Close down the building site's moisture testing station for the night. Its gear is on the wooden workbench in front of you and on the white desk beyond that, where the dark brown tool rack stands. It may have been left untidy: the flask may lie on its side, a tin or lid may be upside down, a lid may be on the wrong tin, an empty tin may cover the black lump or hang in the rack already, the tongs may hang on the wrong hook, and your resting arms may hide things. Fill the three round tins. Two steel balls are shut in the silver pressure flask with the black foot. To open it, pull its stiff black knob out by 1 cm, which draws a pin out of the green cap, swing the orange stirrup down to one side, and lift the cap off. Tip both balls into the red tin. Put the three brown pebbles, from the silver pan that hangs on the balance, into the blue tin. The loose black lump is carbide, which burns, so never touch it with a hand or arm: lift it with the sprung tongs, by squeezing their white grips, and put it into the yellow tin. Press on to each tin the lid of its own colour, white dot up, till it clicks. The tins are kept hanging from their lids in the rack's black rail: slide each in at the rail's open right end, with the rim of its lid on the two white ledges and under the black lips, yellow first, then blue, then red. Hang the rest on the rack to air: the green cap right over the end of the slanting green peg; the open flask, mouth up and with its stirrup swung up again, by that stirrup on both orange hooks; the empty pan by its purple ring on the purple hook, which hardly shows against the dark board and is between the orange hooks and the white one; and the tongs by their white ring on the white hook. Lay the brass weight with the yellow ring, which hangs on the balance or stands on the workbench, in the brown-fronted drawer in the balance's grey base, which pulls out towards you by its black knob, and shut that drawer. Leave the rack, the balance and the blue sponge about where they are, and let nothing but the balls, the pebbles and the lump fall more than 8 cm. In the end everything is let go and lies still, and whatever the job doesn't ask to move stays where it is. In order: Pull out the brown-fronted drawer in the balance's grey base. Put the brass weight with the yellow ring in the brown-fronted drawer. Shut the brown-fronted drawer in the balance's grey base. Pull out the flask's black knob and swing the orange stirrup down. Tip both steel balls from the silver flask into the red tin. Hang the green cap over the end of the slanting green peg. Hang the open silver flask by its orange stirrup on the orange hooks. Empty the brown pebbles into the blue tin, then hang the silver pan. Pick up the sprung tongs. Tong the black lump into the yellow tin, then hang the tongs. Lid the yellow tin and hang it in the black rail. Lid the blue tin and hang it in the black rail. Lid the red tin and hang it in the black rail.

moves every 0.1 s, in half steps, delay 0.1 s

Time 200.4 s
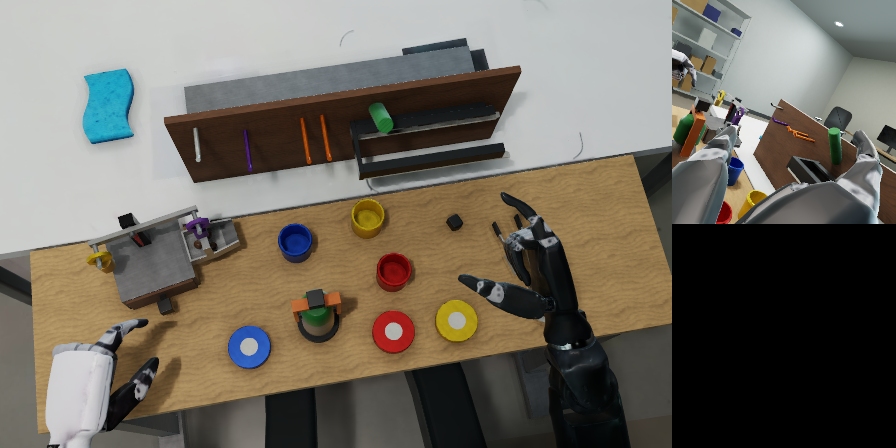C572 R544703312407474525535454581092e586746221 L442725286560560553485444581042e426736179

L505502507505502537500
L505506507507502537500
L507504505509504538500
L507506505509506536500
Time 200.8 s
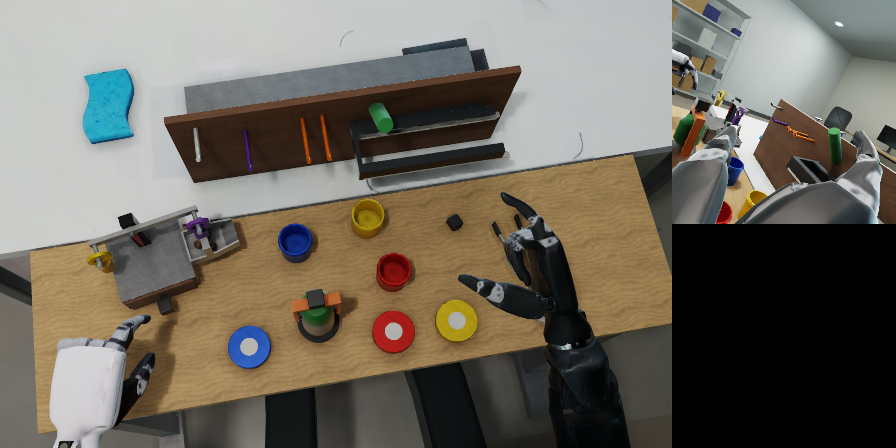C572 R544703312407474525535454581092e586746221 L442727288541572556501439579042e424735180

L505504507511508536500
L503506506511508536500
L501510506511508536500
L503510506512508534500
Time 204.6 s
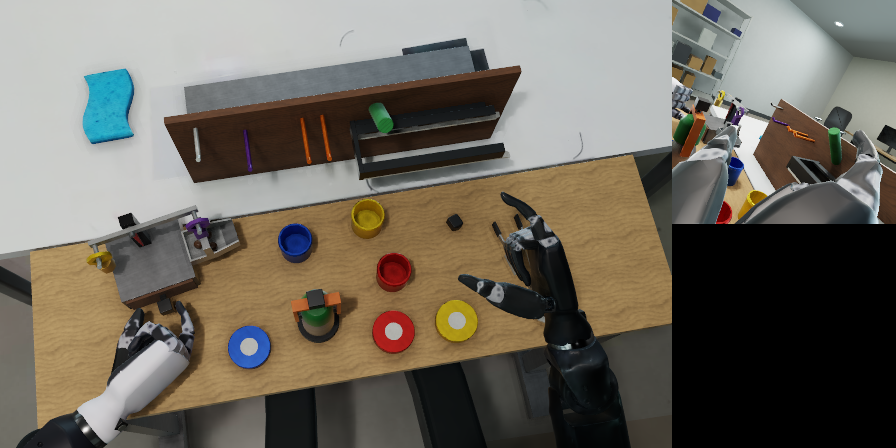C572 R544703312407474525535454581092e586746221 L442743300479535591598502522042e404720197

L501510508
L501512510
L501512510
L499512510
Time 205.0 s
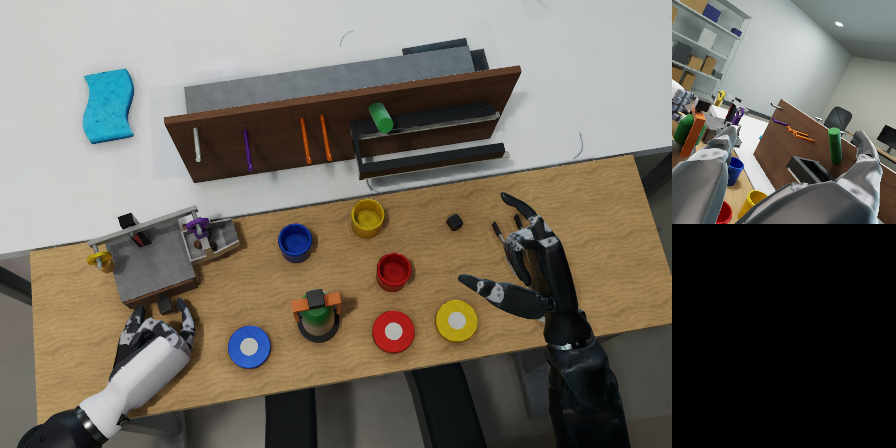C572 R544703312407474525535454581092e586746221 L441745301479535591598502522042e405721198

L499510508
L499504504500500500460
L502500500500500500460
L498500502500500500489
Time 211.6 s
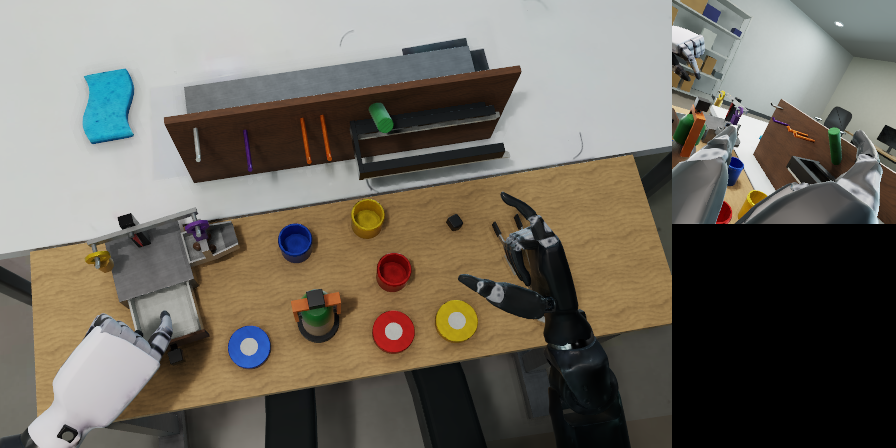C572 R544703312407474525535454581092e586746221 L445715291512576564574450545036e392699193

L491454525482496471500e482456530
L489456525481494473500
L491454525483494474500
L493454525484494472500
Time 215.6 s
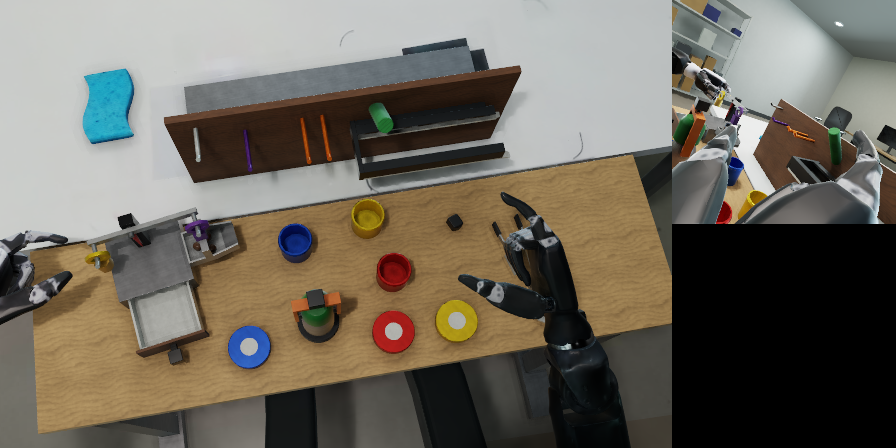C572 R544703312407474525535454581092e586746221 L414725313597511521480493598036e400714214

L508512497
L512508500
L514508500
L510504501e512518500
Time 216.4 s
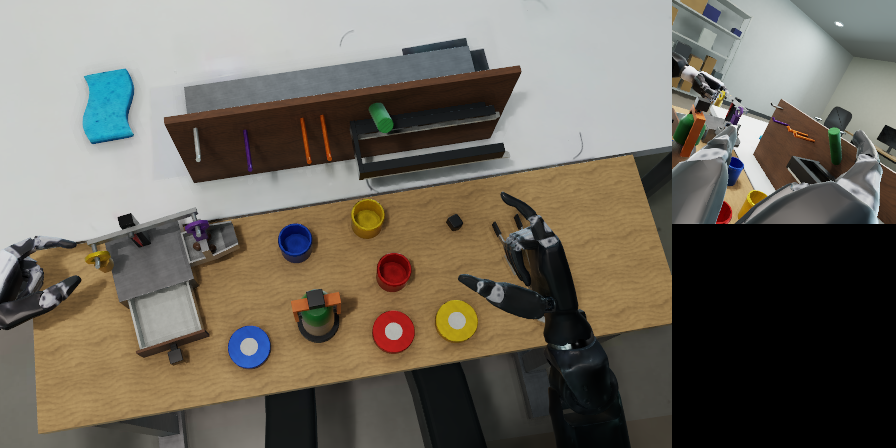C572 R544703312407474525535454581092e586746221 L416728312597510522479493598037e403717214

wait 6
L512504504
L522508505
L524510505500502500500
L514508504
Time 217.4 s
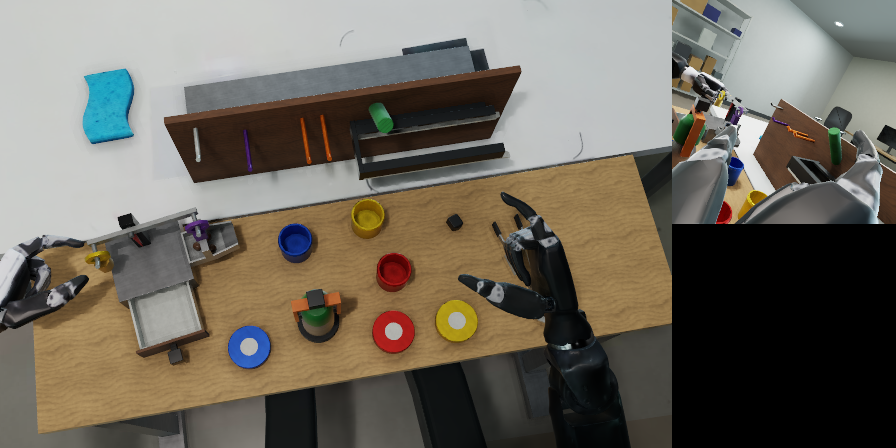C572 R544703312407474525535454581092e586746221 L419729313597510520480493598037e404719214

L512506504
L513506506e513516506
L515506506500502500500e515518508
L515502506
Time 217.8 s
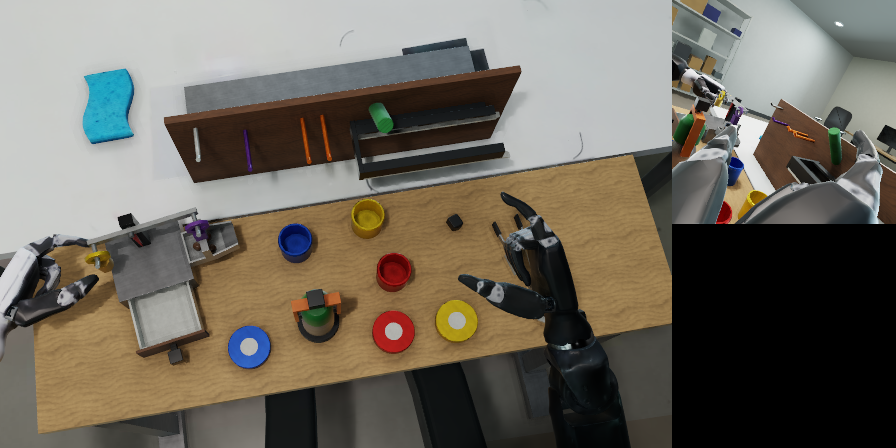C572 R544703312407474525535454581092e586746221 L421730313597511520481493598037e405720214

L513504506
L510504503
L506500503500500500460
L502500502500500502460
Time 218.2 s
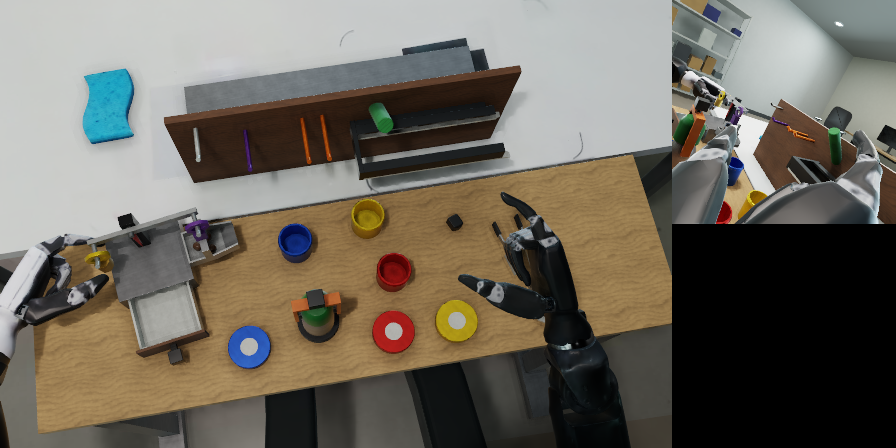C572 R544703312407474525535454581092e586746221 L424731314598510518482493598018e407722215

L500500502500500502486
L498500502502500500486
L498500502500500500486
hold
hold
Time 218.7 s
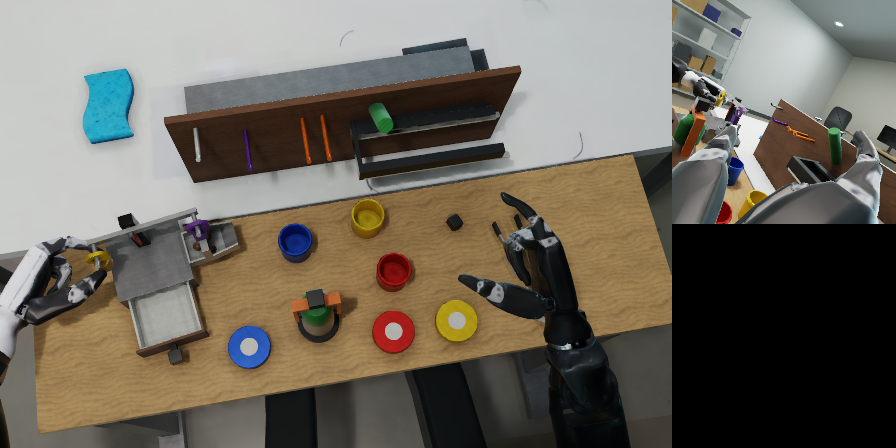C572 R544703312407474525535454581092e586746221 L424731314598511518482493598018e407722215

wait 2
L500496500496500499490
L502494500492500497490
L503494492485500494490
L506490487479502491490
L507486479481502493490
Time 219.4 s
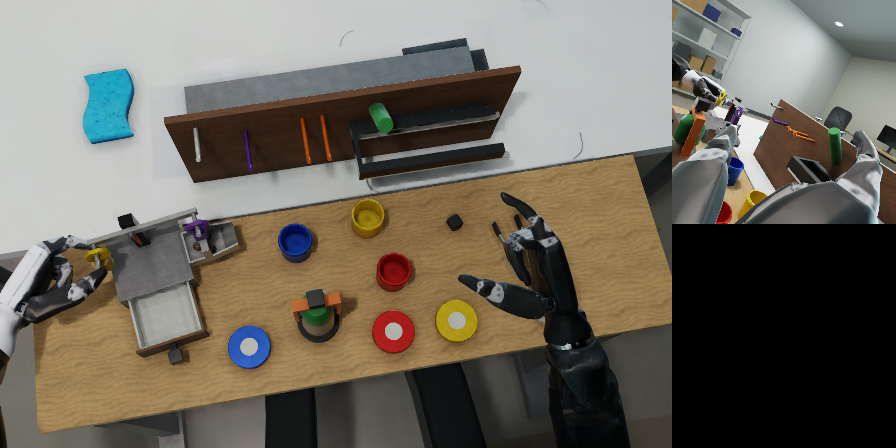C572 R544703312407474525535454581092e586746221 L424730313598508518482504598018e405720214

L505486475483502494490
L506486471490502499490
L506484469497502506490
L507486467504504519490
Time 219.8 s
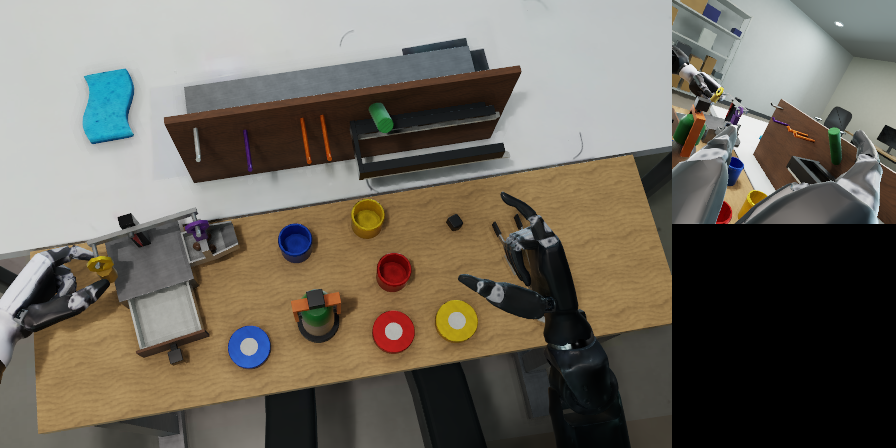C572 R544703312407474525535454581092e586746221 L426728309599508515484513598018e402717211

L505490464506508529490
L503494460507512539490
L503496460508514543490e466448467
L505498464510514544490e468446471
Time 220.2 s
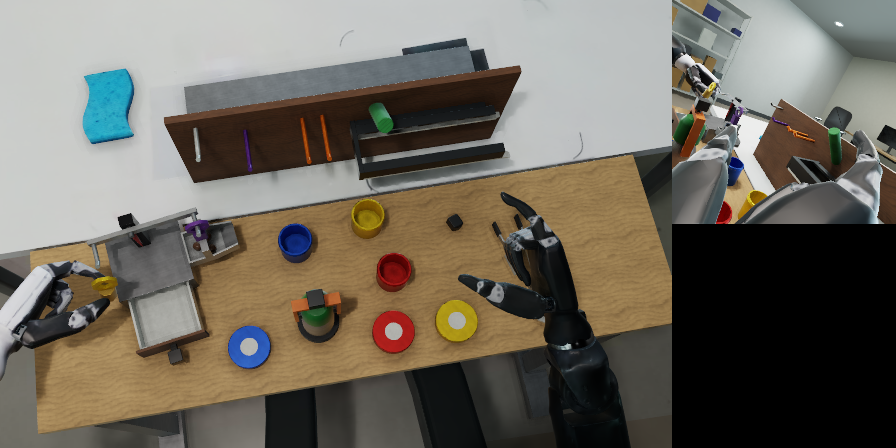C572 R544703312407474525535454581092e586746221 L428726302594531509489505599018e398711204

L505502466508514545490
L505504478508514545490
L505502491508516545490
L506504499508516543490
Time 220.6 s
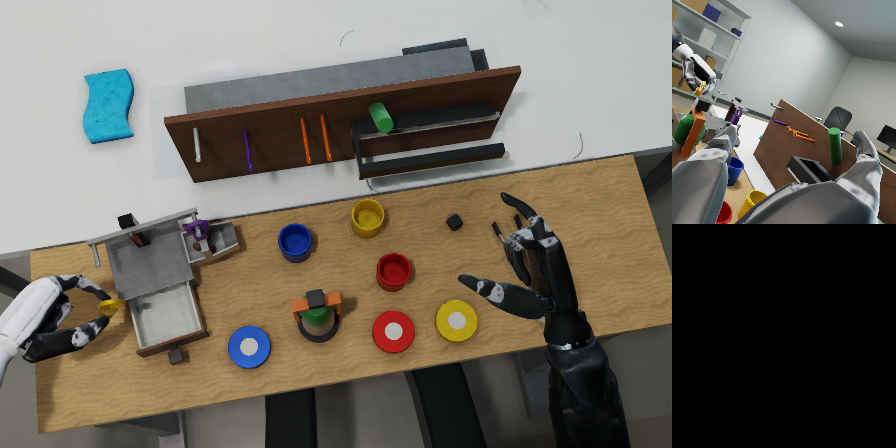C572 R544703312407474525535454581092e586746221 L428728297582557504497498600018e393703202

L507498507510516544490
L509498511510514544490
L509498511510514544490
L509498511510516542490
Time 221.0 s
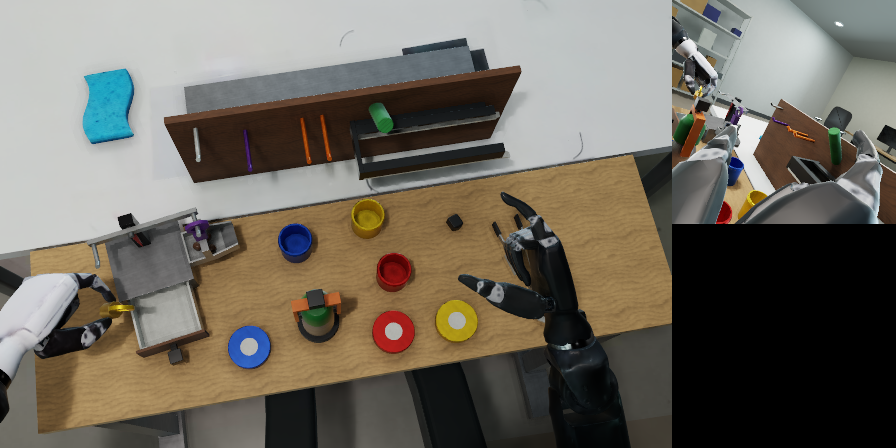C572 R544703312407474525535454581092e586746221 L428730298560580500508494599018e391699205

L509498509509516542490
L509500509508516543490
L511502510508516543490
L513502510509516542490
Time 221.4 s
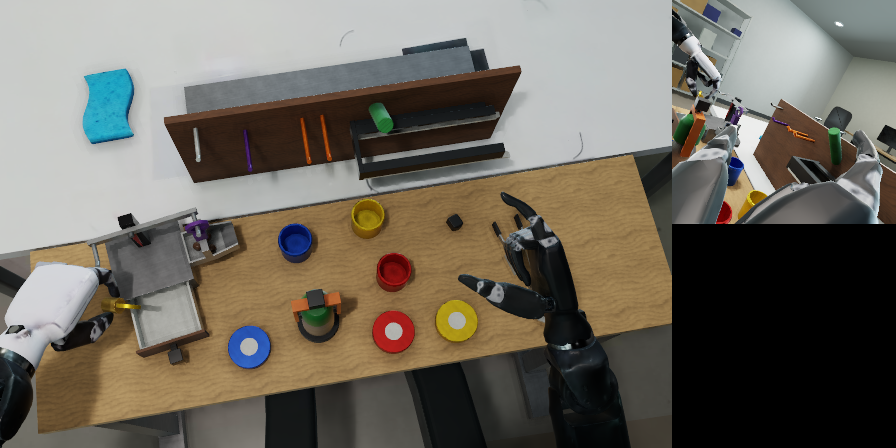C572 R544703312407474525535454581092e586746221 L429731300531595501521492598018e390695210

L513502508509516542490
L520504505509516542490e510520528
L526508502509516542490e516534528
L543516496509516538490
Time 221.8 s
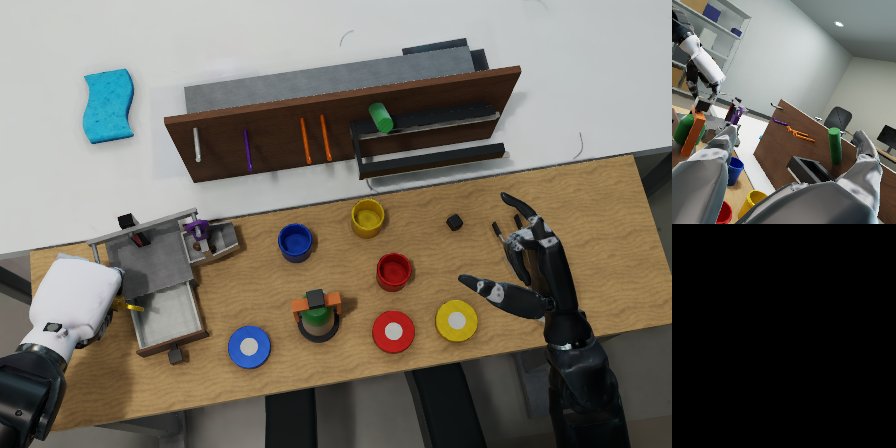C572 R544703312407474525535454581092e586746221 L429733301498600505532496595018e391696215

L549518493507518537490
L546526490504514529490
L537530495503510521490e533564511
L523528495501506508490e531564494
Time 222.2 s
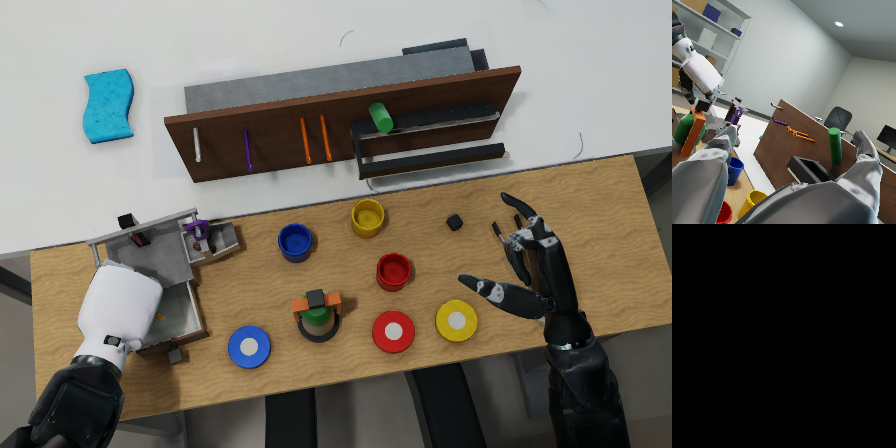C572 R544703312407474525535454581092e586746221 L435736301473596511541501591018e395702219

L517528494
L503516496
L500506500
hold
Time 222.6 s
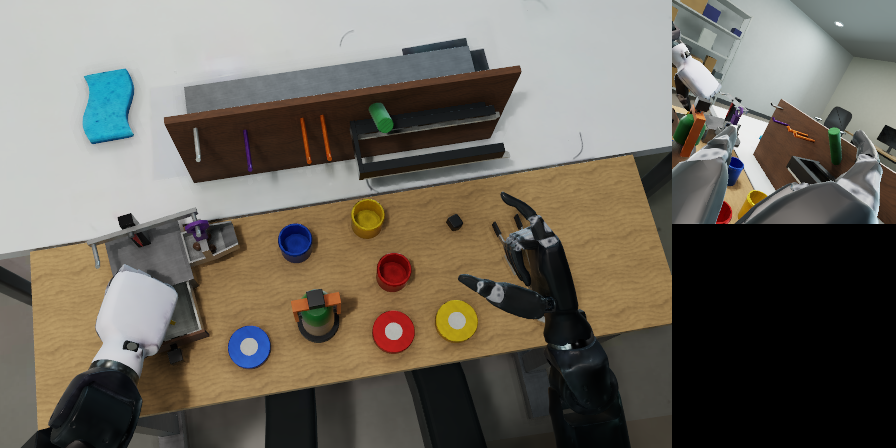C572 R544703312407474525535454581092e586746221 L438740300472595511542502591018e398709219

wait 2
L500506500
L500514500
L500518500
L500514498e515526490
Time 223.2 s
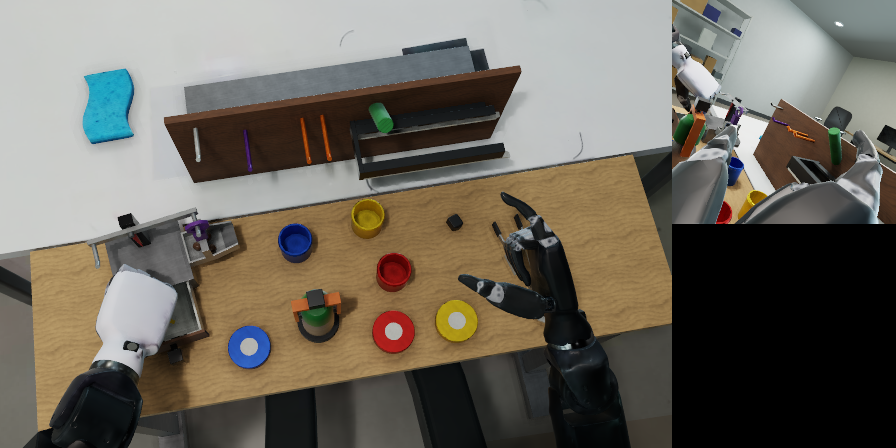C572 R544703312407474525535454581092e586746221 L438741300472595512542501591018e399710218

L500514498e516530488
L502516498
L501518496
L500516498
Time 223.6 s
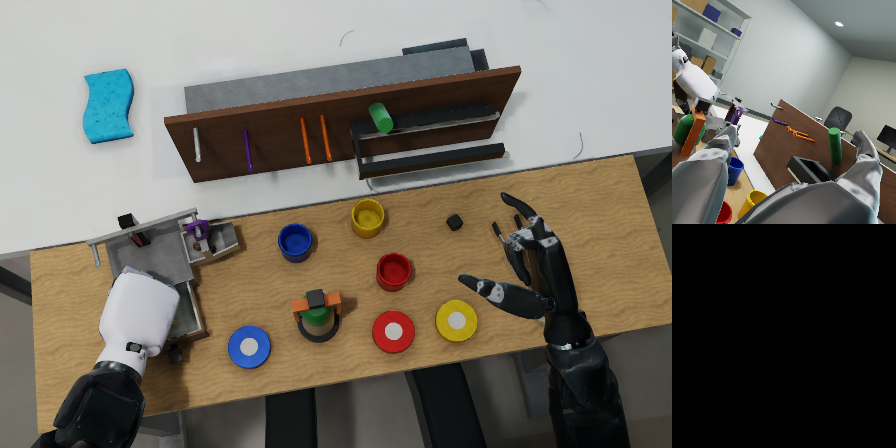C572 R544703312407474525535454581092e586746221 L438744300472595512542501591018e401714217

L500510498500500500519
L500504498500500500519
L502502498500500500510
hold
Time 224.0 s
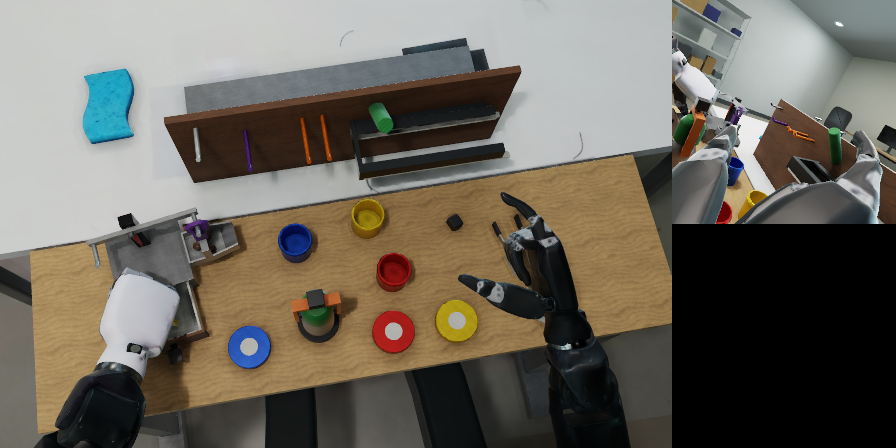C572 R544703312407474525535454581092e586746221 L438745300472595512542501591026e402715216

hold
hold
hold
hold
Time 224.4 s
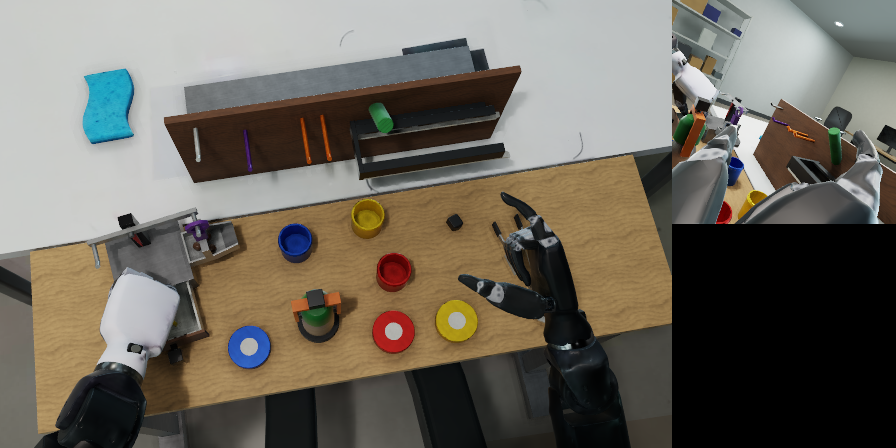C572 R544703312407474525535454581092e586746221 L438745300472595512542501591027e402715216

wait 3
L500490500
L500482500
L500460500
L498440502
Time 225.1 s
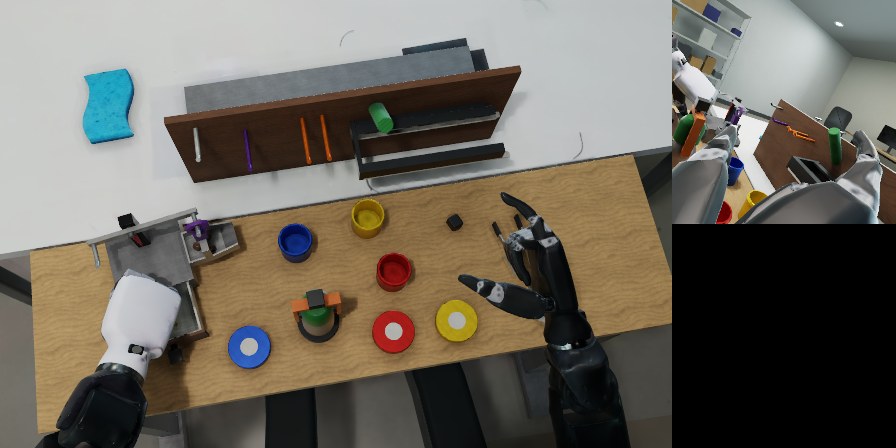C572 R544703312407474525535454581092e586746221 L439744299472595510542502591027e401714216

L501436494509508505510
L506442483515514510510e488486484
L513462463516520514506e489494460
L517478450520524515500
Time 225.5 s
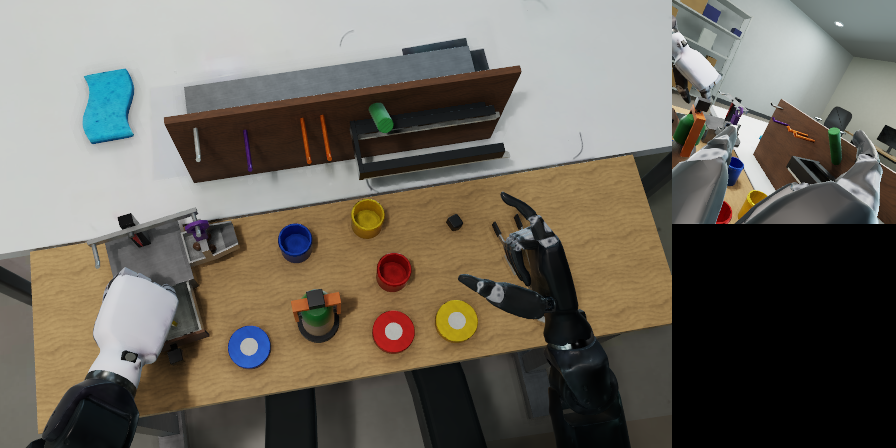C572 R544703312407474525535454581092e586746221 L440733297469593519548498588033e399711216

L517494450520526517500
L512504455518526519500
L507512465516526516500
L504520470516526516500
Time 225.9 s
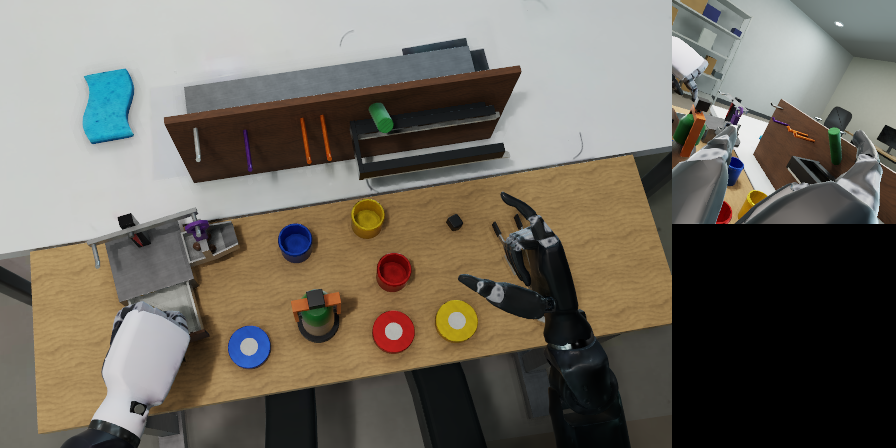C572 R544703312407474525535454581092e586746221 L444729290463582544566490575033e397709203

L502524474516526518500
L502526474514524518500
L500524474516524518500
L499524476516526518500
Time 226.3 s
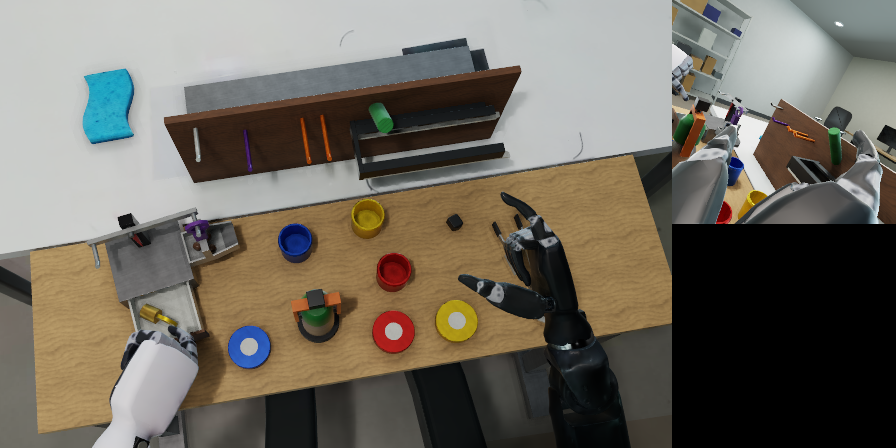C572 R544703312407474525535454581092e586746221 L445731287463570561579488561033e396707194

L499526476516524516500
L499520480518524517500
L499522480516524516500
L498520482516524516500
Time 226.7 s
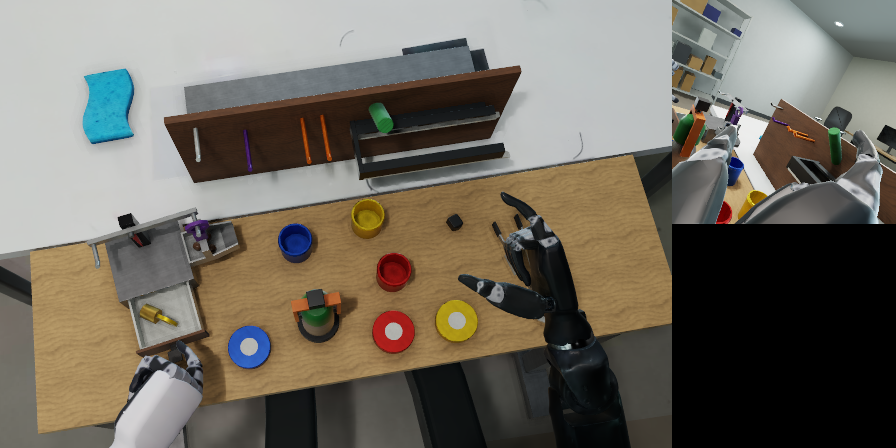C572 R544703312407474525535454581092e586746221 L447733283469555578590491542034e396705187

L498518482518524517500
L498516484520524517500
L497520490514518514500e513518482
L496522497509512509500e518526486
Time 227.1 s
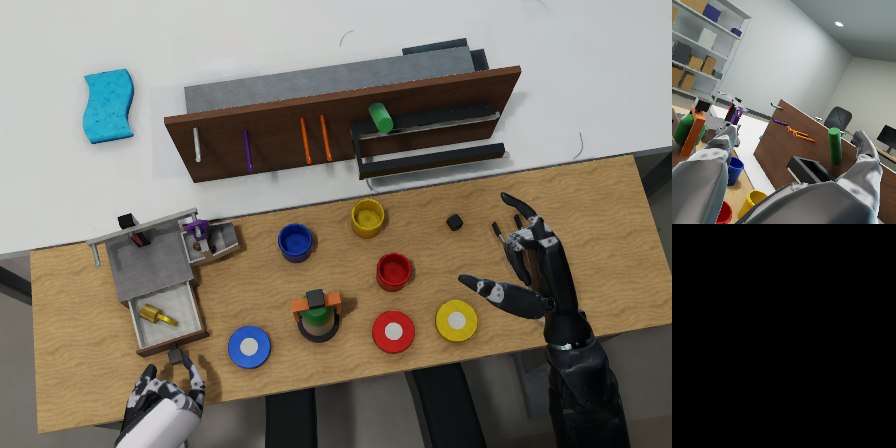C572 R544703312407474525535454581092e586746221 L448736280479538590597499523034e396705184

L495516503507508505500
L495514505504504503500
L495510509504502503500
L497506510e517526494
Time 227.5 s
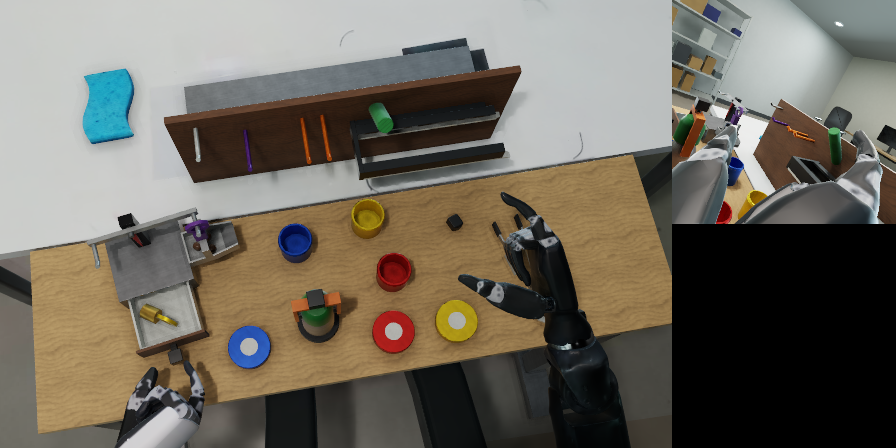C572 R544703312407474525535454581092e586746221 L447740280482535592598502519034e398708183

L499502508e515522494
L497498504
hold
hold
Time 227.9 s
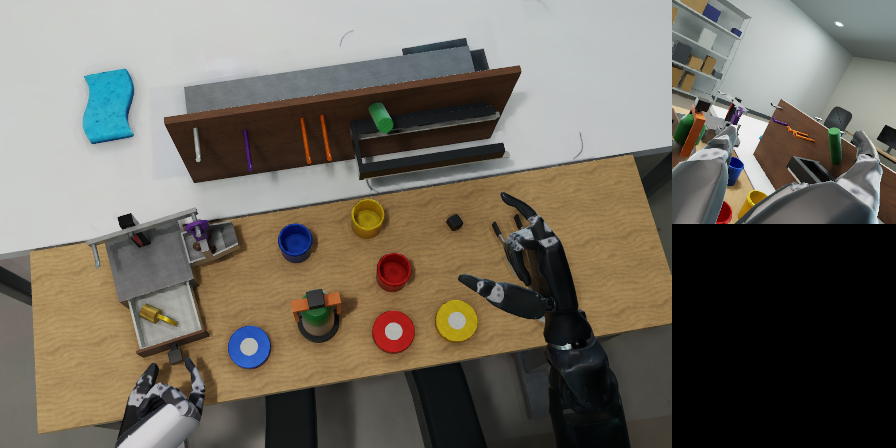C572 R544703312407474525535454581092e586746221 L447740281482534592598501518034e400711182

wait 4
L499512508
L496520516
L496520518
L500508512
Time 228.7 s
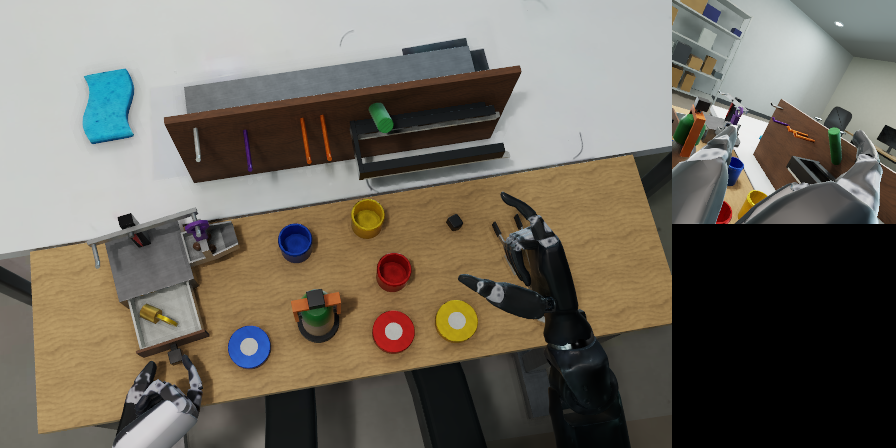C572 R544703312407474525535454581092e586746221 L446743282482534592598502519034e401712183

L503506510e516524500
L503508510e518526498
L498510512
L499512510
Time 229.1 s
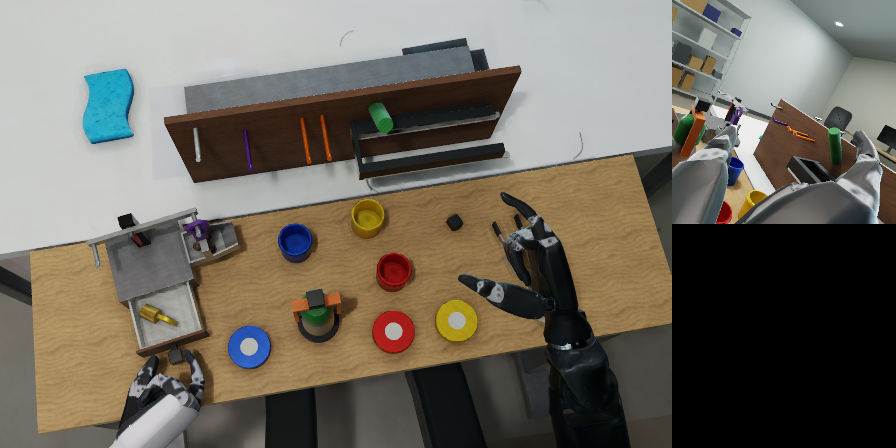C572 R544703312407474525535454581092e586746221 L446744284482534592598502518034e403716184

L498512512
L499506510
L501502506500500500463e510514501
L504500503500500500463e508512499
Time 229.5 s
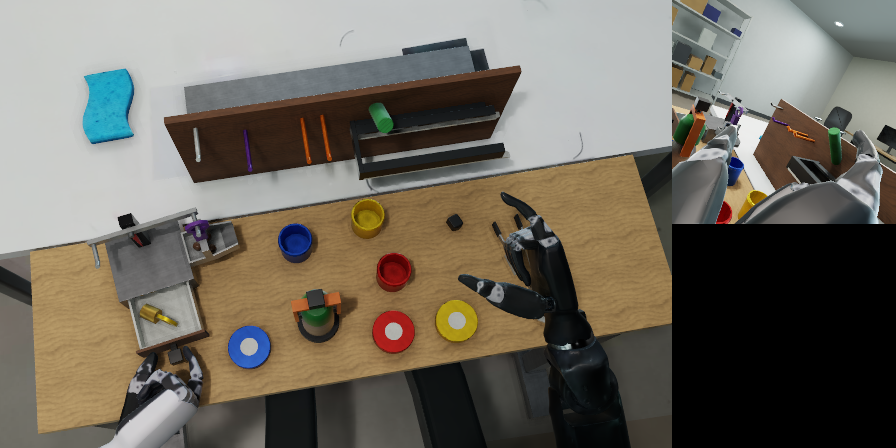C572 R544703312407474525535454581092e586746221 L446746285482535592598502518025e404718185

L499498504502500498489
L500498502502500498487
L500500502500500500487
L500500502500498500487
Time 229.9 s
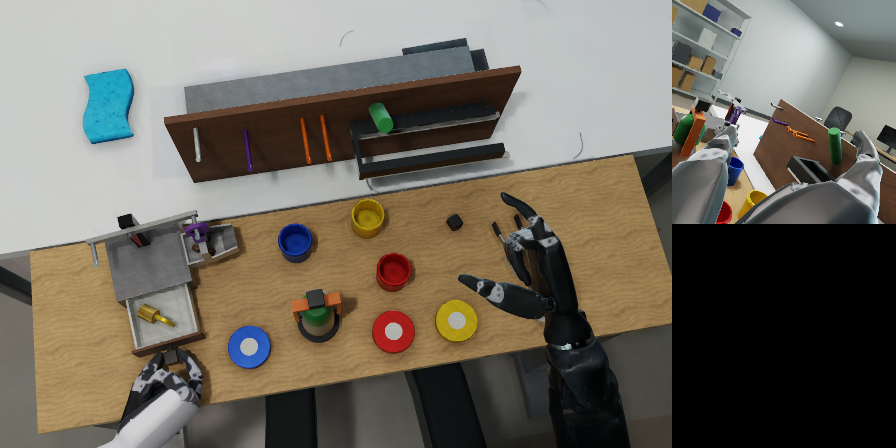C572 R544703312407474525535454581092e586746221 L446746285483534592598502518017e405719185

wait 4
L497498508
L496498514
L492500527
L486500541
L483498550
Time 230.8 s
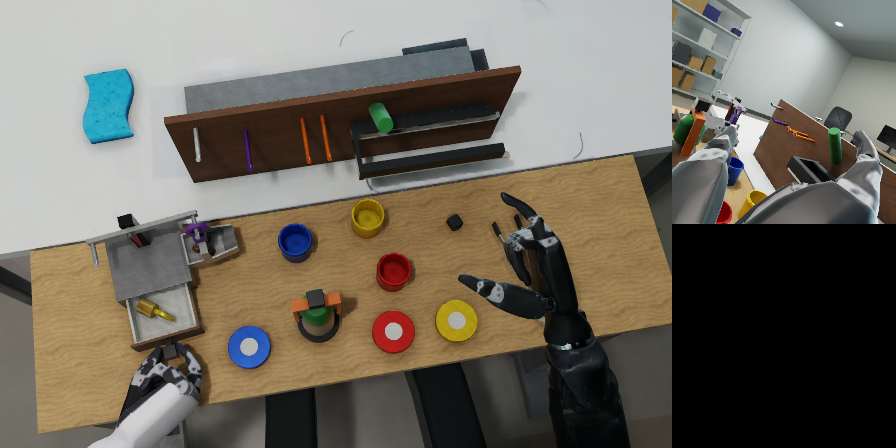C572 R544703312407474525535454581092e586746221 L445746288482534592598502518017e405720187

L483498548
L487498537
L488498531
L488500529
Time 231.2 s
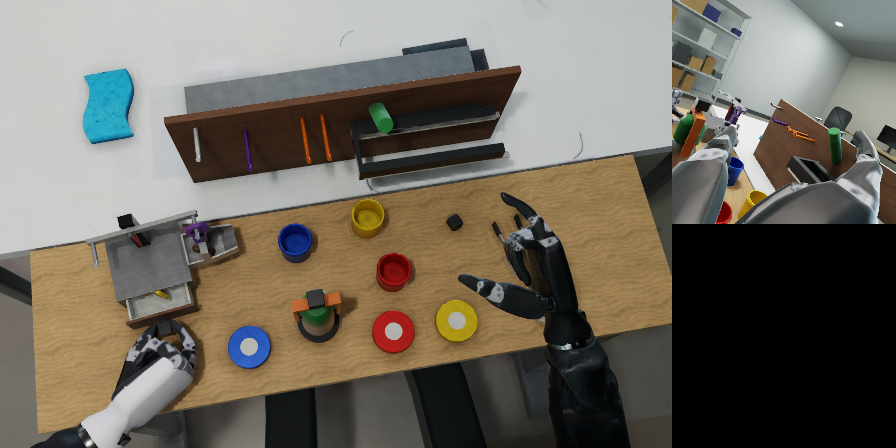C572 R544703312407474525535454581092e586746221 L443746296482534592598502518017e405721194

L491500525
L491500521
L491500519
L492500517
